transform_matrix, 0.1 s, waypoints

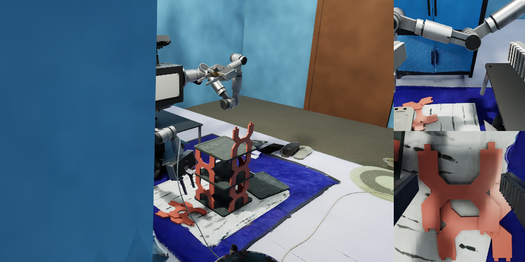R 548 -201 183, 18 18 -97, 20 -97 -14, 56. L 327 93 639, -11 -94 -32, -99 9 8, 69. Camera 1500 -998 938, -70 62 -34, 66 75 0
right matrix: 0.963 0.202 0.181 0.548 0.171 -0.970 0.175 -0.201 0.211 -0.138 -0.968 0.183; gripper: 0.056
left matrix: 0.046 -0.993 -0.112 0.327 -0.325 0.091 -0.941 0.093 0.944 0.080 -0.319 0.639; gripper: 0.069

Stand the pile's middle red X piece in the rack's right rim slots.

right matrix: 0.962 0.205 0.181 0.549 0.175 -0.970 0.172 -0.200 0.211 -0.134 -0.968 0.183
left matrix: -0.047 -0.985 -0.167 0.300 -0.292 0.174 -0.941 0.104 0.955 0.004 -0.295 0.650; gripper: 0.070
